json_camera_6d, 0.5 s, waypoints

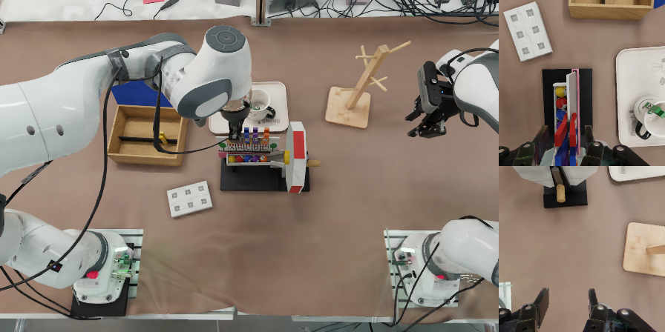R 447 -112 816, -21 36 91, 8 -92 39, 45. L -33 -100 841, 1 36 93, 2 -93 36, 41. Camera 1046, -1 -32 -95
{"right": {"position": [0.447, -0.112, 0.816], "rotation": [-0.974, -0.157, -0.161, 0.084, -0.919, 0.386], "gripper": 0.045}, "left": {"position": [-0.033, -0.100, 0.841], "rotation": [-1.000, -0.017, 0.022, 0.023, -0.934, 0.356], "gripper": 0.041}}

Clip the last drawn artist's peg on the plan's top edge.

{"right": {"position": [0.447, -0.112, 0.816], "rotation": [-0.974, -0.158, -0.161, 0.085, -0.918, 0.387], "gripper": 0.045}, "left": {"position": [-0.041, -0.117, 0.802], "rotation": [-1.000, -0.019, 0.021, 0.025, -0.934, 0.356], "gripper": 0.042}}
